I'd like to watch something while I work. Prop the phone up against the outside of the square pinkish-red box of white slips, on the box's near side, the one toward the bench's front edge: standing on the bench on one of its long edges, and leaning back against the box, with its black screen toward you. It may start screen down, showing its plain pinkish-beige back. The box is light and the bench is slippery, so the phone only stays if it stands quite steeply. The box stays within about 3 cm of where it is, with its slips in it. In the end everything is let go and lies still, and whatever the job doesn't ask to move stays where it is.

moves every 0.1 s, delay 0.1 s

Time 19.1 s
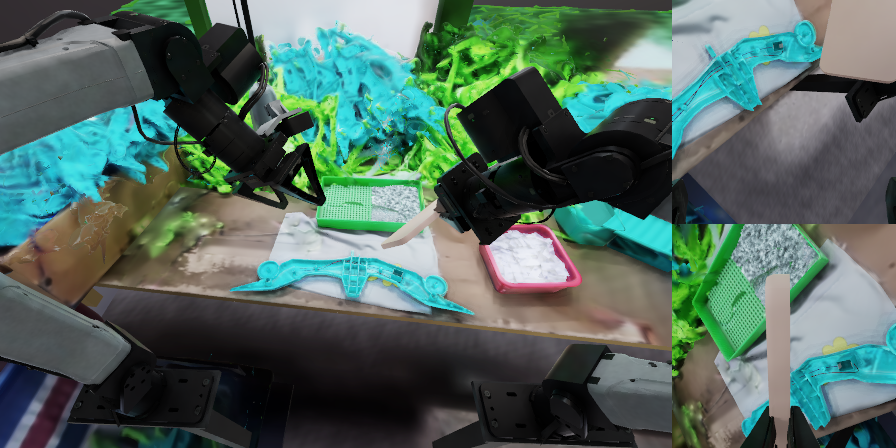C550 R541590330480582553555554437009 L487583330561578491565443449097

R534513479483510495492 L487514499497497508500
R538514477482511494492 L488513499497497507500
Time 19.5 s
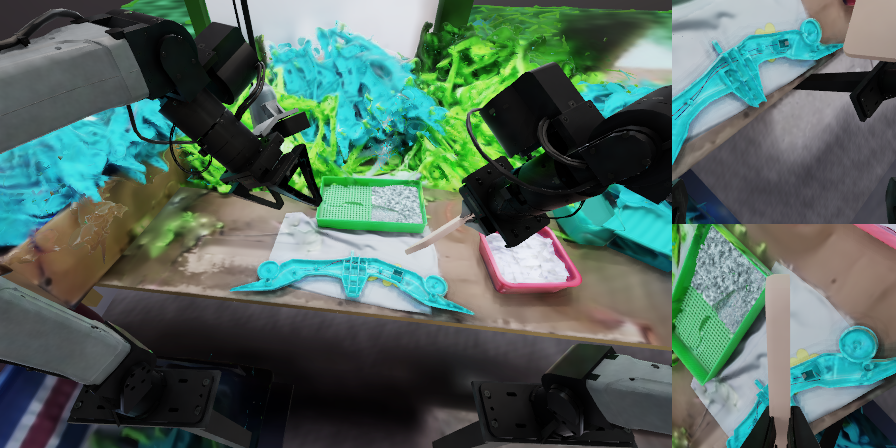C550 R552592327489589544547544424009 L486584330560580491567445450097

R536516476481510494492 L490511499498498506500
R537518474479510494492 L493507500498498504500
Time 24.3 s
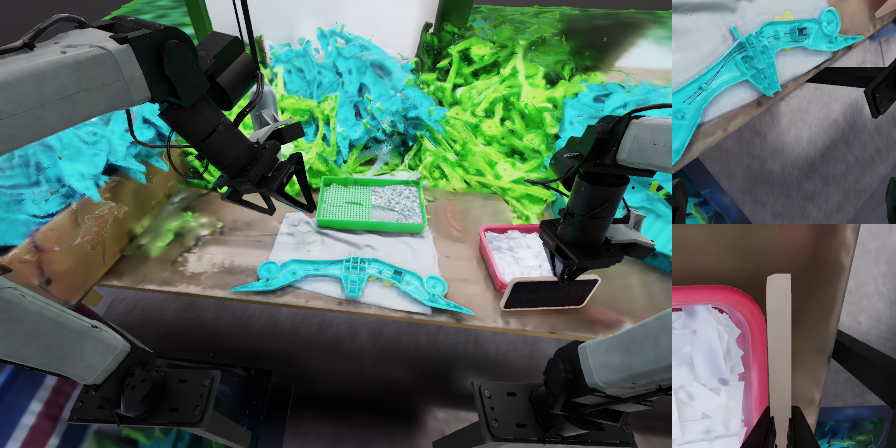C550 R596621316513596477504476403009 L483586330556582491570447453097

R499508503
R499509504
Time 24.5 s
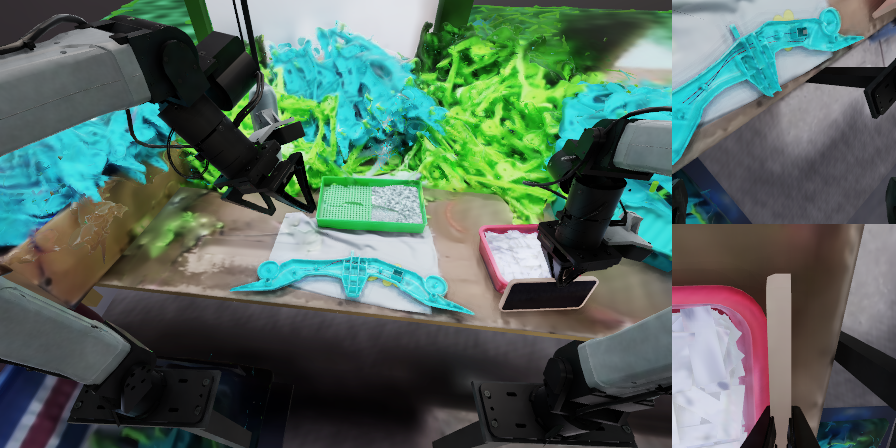C550 R596622316513596477504476403009 L483586330556582491570447453097

R499508503
R499507503
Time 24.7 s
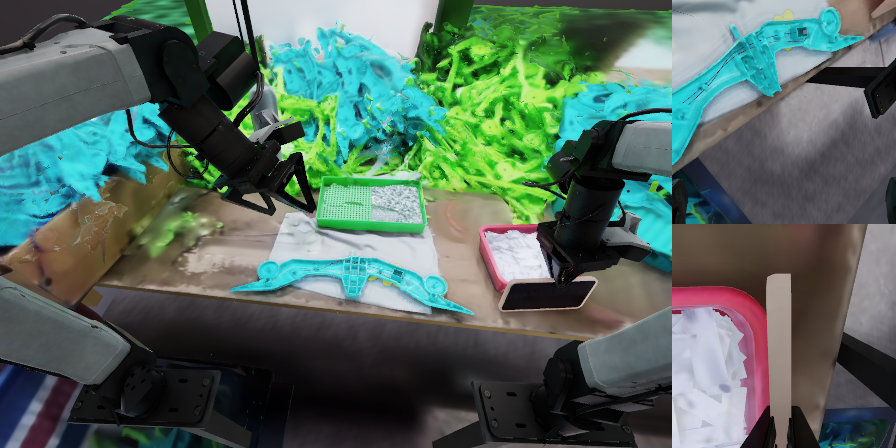C550 R596623316513596477504476403009 L483586330556582491570447453097

R499507503
R499507503
R499507503
R499507503
R499507503
R499507503
R499507503
R499507503
R499507503
R499507503
R499507503
R499506503
R499503503501501500520
R499500503501501500520
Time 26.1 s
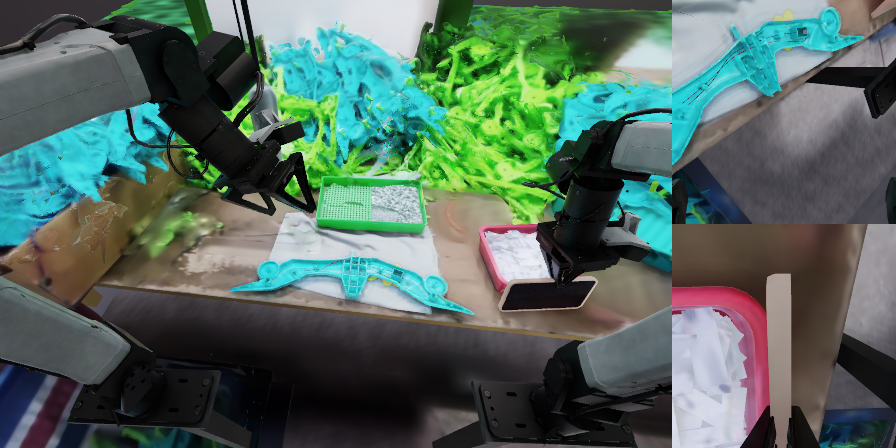C550 R596623316513596477503476403012 L483586330556582491570447453097

R499499502501501500515
R499497502
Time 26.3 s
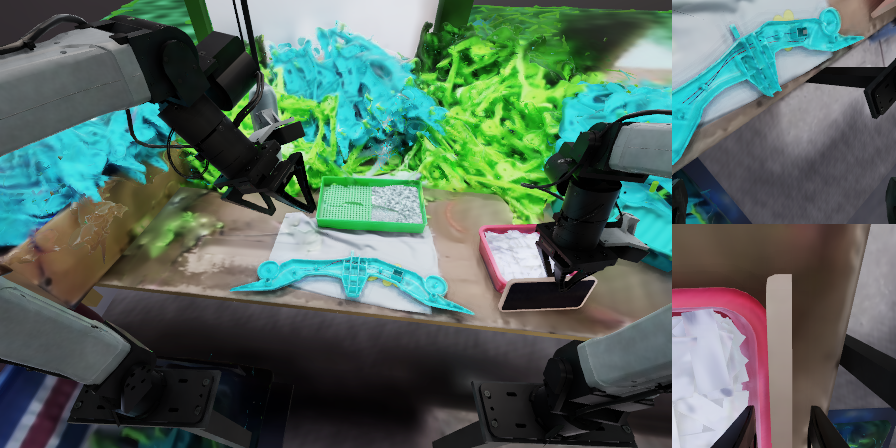C550 R596624316513596477503476403027 L483586330556582491570447453097

R499487503502500501500
R499477505504500501500
R499465505508500501500
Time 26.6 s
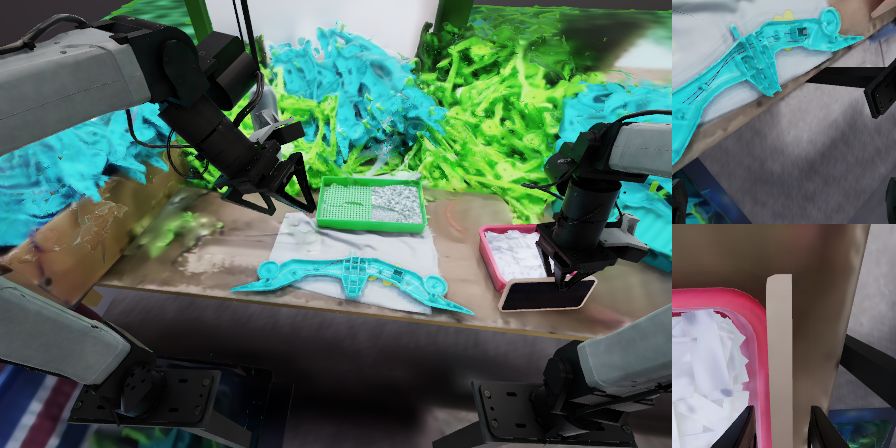C550 R596623316513596476503476403027 L483586330556582491570447453097

R499456504513500501500
R498454493516500501500
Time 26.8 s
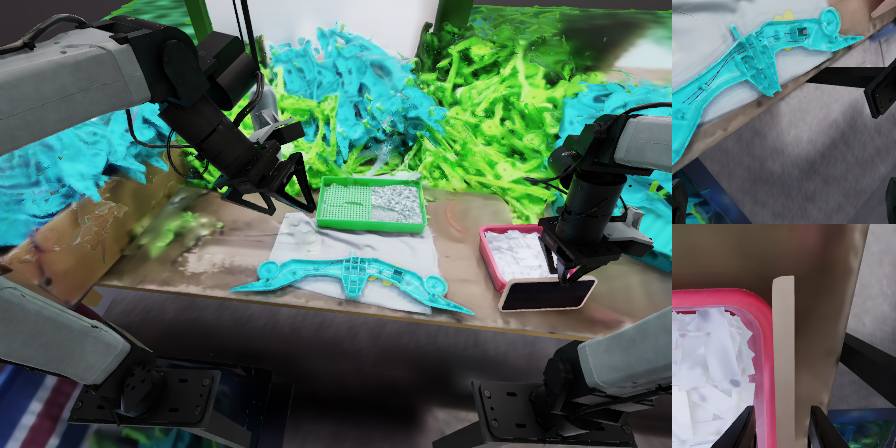C550 R596619317514597480503479402027 L483586330556582491570447453097

R497457482516499502500
R496469478512499503500
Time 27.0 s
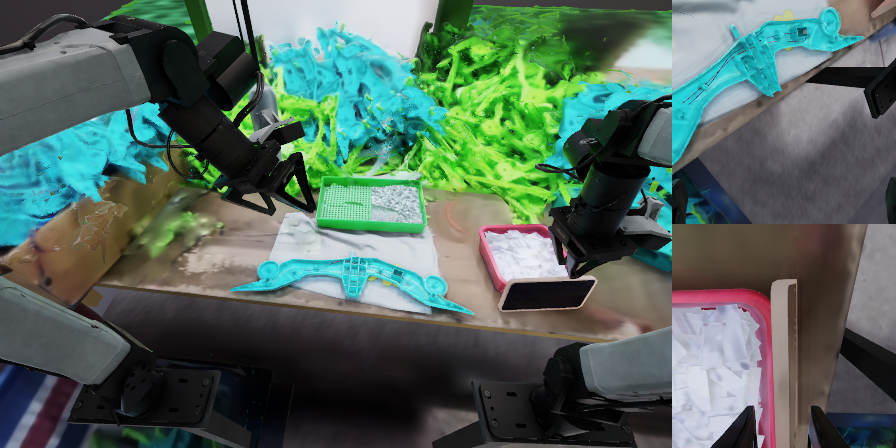C550 R597611316516598492502491400027 L483586330556582491570447453097

R495481478508499504500
R494492480503498504500
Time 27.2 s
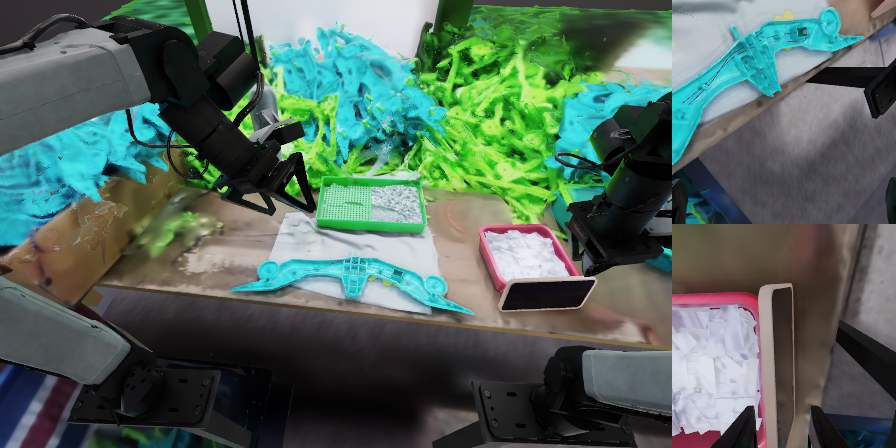C550 R597607314516599498502497400027 L483586330556582491570447453097

R494496484502498504500
R495495488503498503500
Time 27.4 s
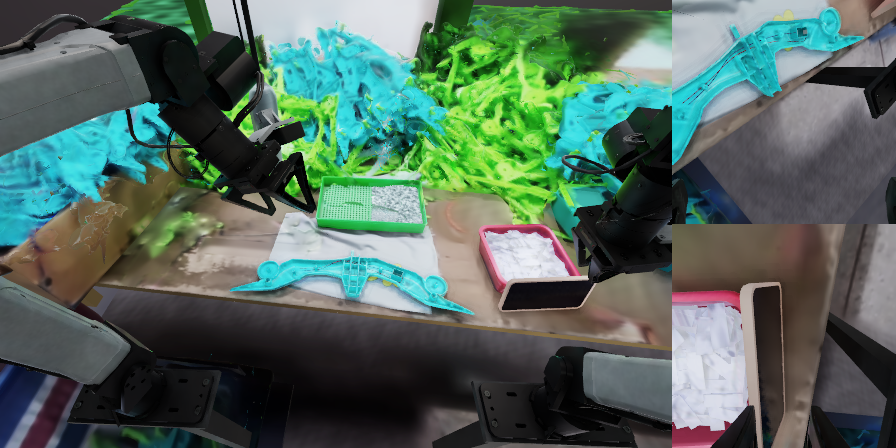C550 R597607311515599498502498400027 L483586330556582491570447453097

R495494490504498503500
R495494490504498503500
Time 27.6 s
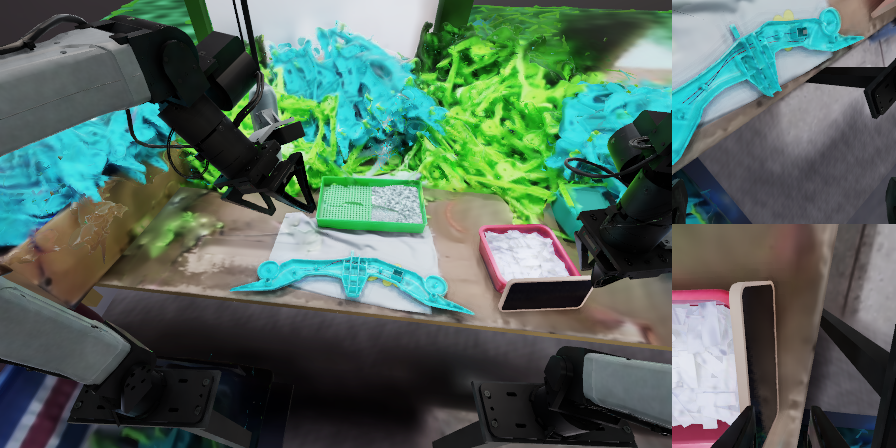C550 R597606309515599499502499400027 L483586330556582491570447453097

R495494490504498503500
R495495492503499503500
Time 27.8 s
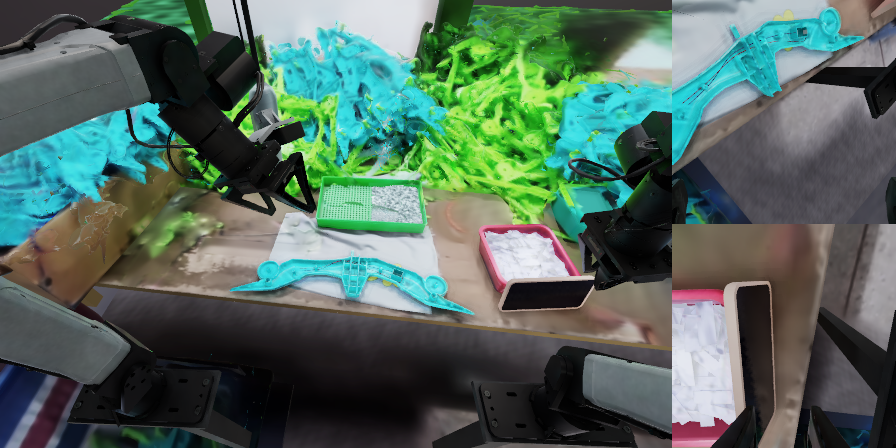C550 R597606308515599501502500400027 L483586330556582491570447453097

R495496495503499503500
R495497498502498503500
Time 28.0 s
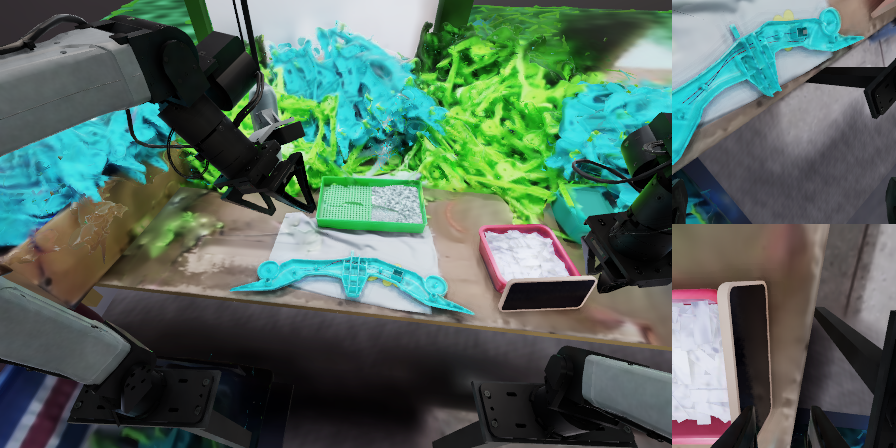C550 R597606307515599501502501400027 L483586330556582491570447453097

R496497499502498503500
R496497499502499502500
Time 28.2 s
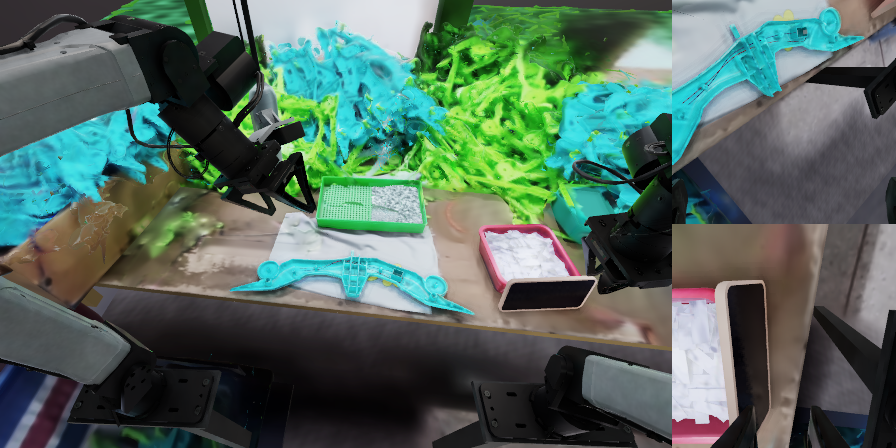C550 R597606307514599501503501400027 L483586330556582491570447453097

R496497499502499502500
R496497500
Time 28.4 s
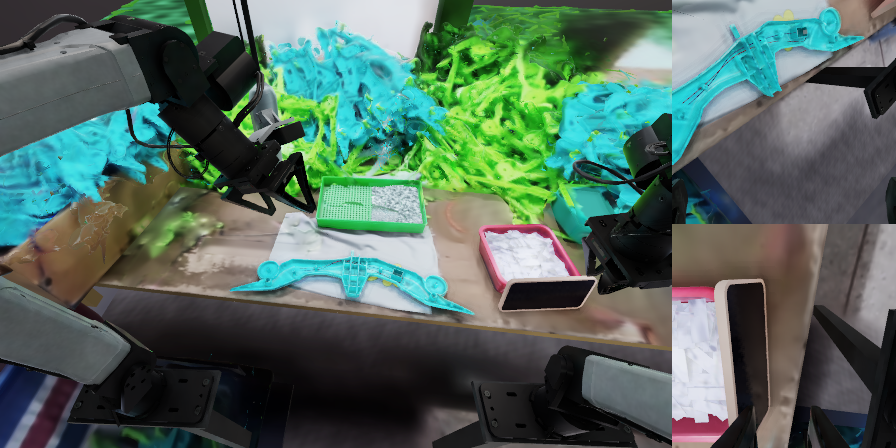C550 R596605306514599502503501400027 L483586330556582491570447453097

R497498500
R498498501
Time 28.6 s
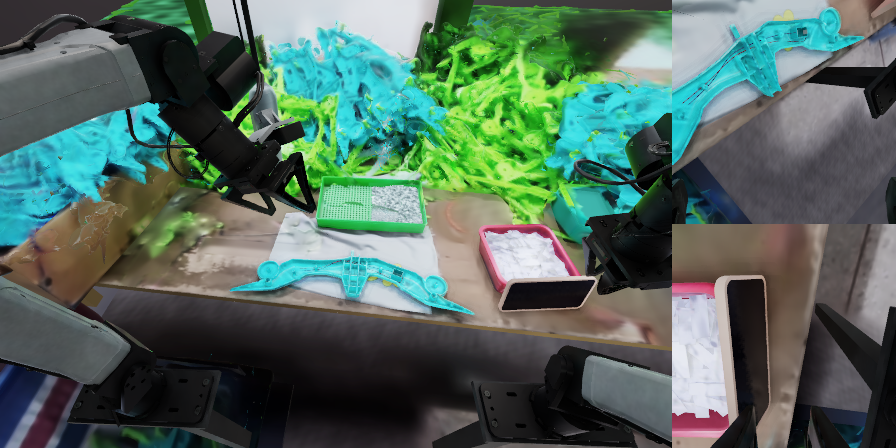C550 R596605306513599502503502400027 L483586330556582491570447453097

hold
hold
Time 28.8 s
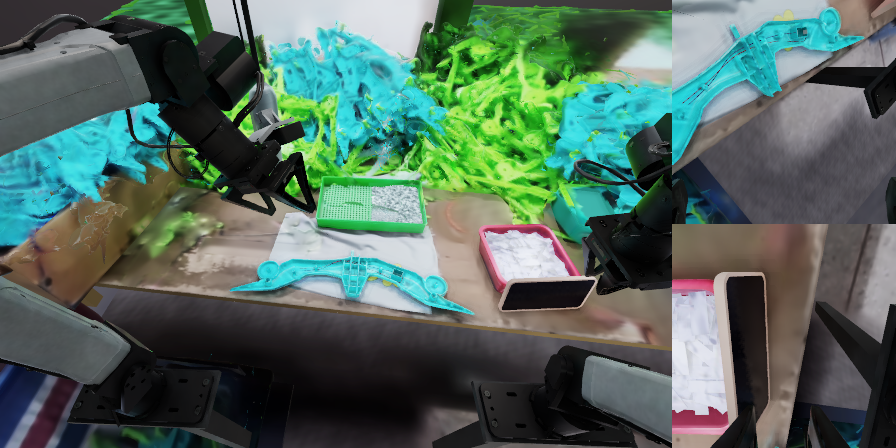C550 R596605306512599502503502400027 L483586330556582491570447453097

R501499501
R501499501
R501499501
R501499502
R501499501
R501499501
R501499501
R501499502
R501499501
R501499501
R501499501
R501499502
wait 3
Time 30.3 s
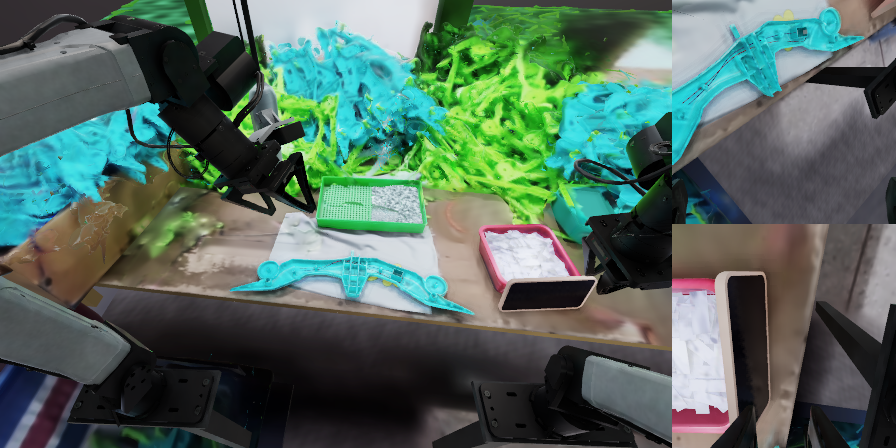C550 R596605306512599503504502400027 L483586330556582491570447453097

hold
hold
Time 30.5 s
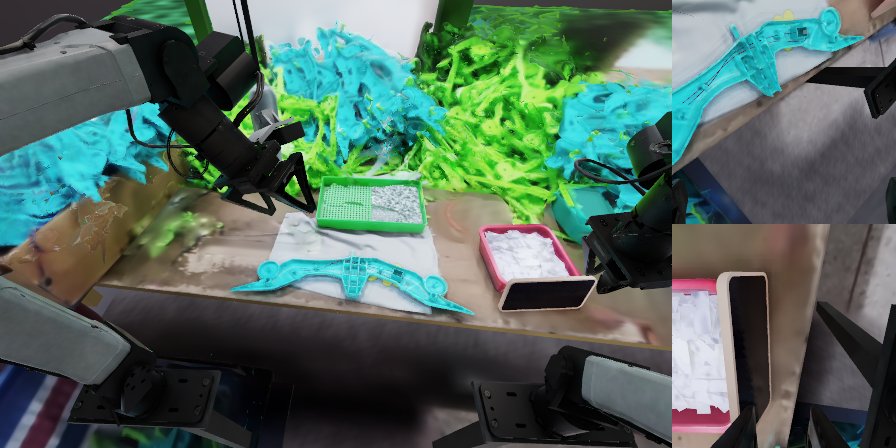C550 R596605306512599503504503400027 L483586330556582491570447453097

done
